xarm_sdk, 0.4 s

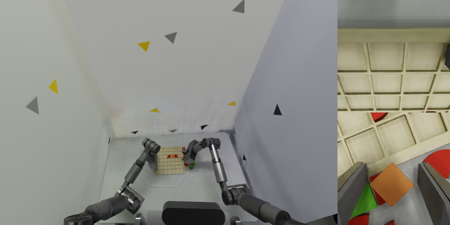R 567 -28 22, 14 39 -91, 96 -30 2, 38. L 511 177 18, 2 -14 -99, 99 10 0, 80. Camera -55 51 1262, 64 3 -76, 4 -100 -1
right.set_servo_cartesian([566.8, -27.8, 22.1, 178.8, -24.1, 73.3])
right.set_gripper_position(401)
left.set_servo_cartesian([511.3, 177.3, 18.2, 179.9, 8.0, 95.8])
left.set_gripper_position(849)

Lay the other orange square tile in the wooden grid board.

right.set_servo_cartesian([565.7, -26.5, 21.8, 178.7, -24.5, 73.4])
right.set_gripper_position(384)
left.set_servo_cartesian([511.1, 177.1, 18.2, 179.9, 8.0, 95.7])
left.set_gripper_position(850)
